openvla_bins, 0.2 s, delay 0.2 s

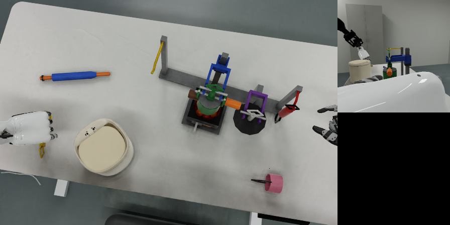R 352 16 778, -92 -39 -4, 37 -89 26, 36, tips -42 126 185, -42 180 195, -48 131 147, -67 136 137, -87 143 130. L -353 68 924, -6 25 97, 98 -15 10, 16, tips 18 115 195, 17 167 199, 28 130 154, 49 134 149, 71 139 144. Camera 967, 0 -26 -97

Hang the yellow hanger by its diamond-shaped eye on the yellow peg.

128 128 128 128 128 128 114 128 128 128 128 128 128 128 128 128 128 128 128 128 128 128 145 108 129 131 132 116 0 128 128 128 128 128 128 128 128 128 128 128 128 128 128 128
